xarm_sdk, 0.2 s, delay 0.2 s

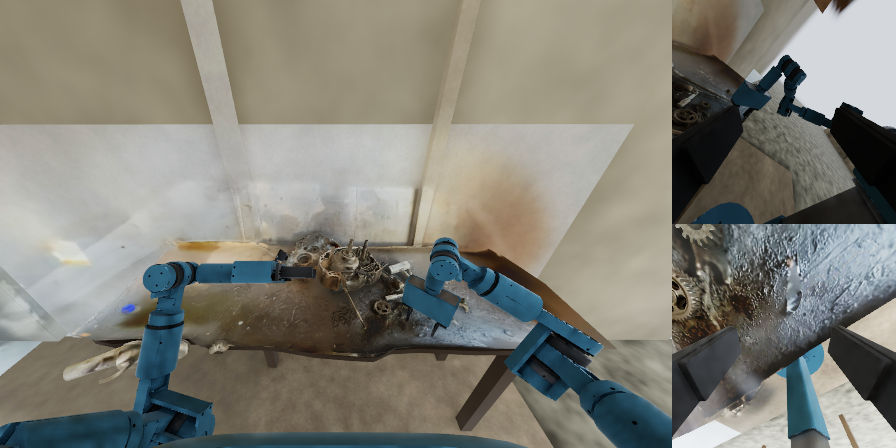R 483 -268 85, 0 1 -100, -65 -76 -1, 72. L 441 68 339, 0 -100 1, -70 1 71, 72. Base. Camera 53 2 697, 87 0 -49, 0 -100 0
right.set_servo_cartesian([482.7, -268.0, 85.3, -179.6, 0.1, -40.3])
right.set_gripper_position(850)
left.set_servo_cartesian([440.5, 68.4, 339.2, 89.4, -44.7, 0.3])
left.set_gripper_position(850)
base.move(0.0, 0.0, 0.0)

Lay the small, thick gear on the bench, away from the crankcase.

right.set_servo_cartesian([482.9, -268.2, 85.3, -179.7, 0.0, -40.3])
left.set_servo_cartesian([440.4, 68.3, 339.3, 89.5, -44.8, 0.3])
base.move(20.0, -0.4, 0.0)
